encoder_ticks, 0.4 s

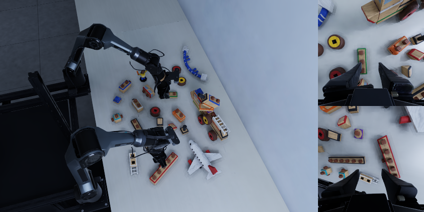R joints 11 97 -57 15 55 -11, 283 -212 96, -2 20 -98, 19 -96 -20, 61. L joints -26 122 -84 0 40 -7, 428 95 69, 30 -11 -95, -32 -95 1, 47. Camera 180 -662 1129, 15 54 -83, 97 -26 0
2176,3156,1404,2214,2672,1923,61,1748,3438,1088,2047,2498,1967,47

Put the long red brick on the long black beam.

2171,3239,1394,2035,2594,1755,62,1749,3419,1072,2041,2528,1977,48
